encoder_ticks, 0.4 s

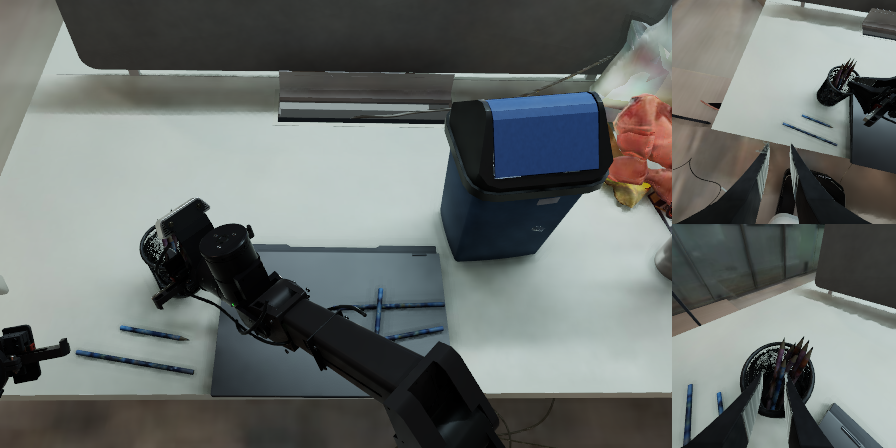R joints 48 143 116 6 -1 3, 450 234 116, 58 72 -39, 76 -64 -7, 24. L joints 13 51 53 -48 0 0, 253 373 203, 66 16 -73, 26 -97 2, 24. Camera -4 -2 856, 57 0 -82, 5 -100 3
2597,3670,3364,2113,2038,2078,24,2200,2624,2649,1500,2050,2049,24

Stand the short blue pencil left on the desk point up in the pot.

2567,3414,3033,2160,2039,2073,24,2163,2663,2669,1480,2026,1973,24
